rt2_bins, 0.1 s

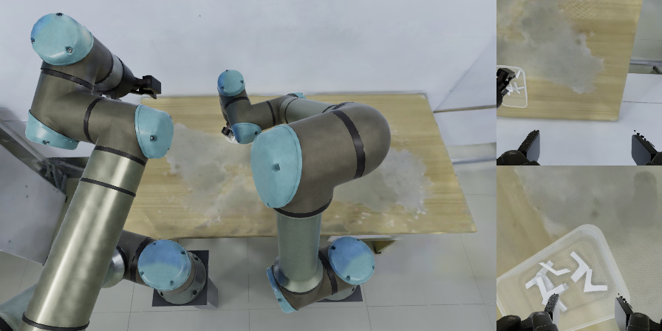R 511 60 79, 23 0 -97, -85 48 -20, 56. L 371 293 415, 45 0 -89, -2 100 -1, 87. Camera -153 26 994, 48 -1 -88, -2 -100 0

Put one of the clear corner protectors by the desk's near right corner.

0 129 128 128 129 129 130 93 128 128 128 128 128 128 1
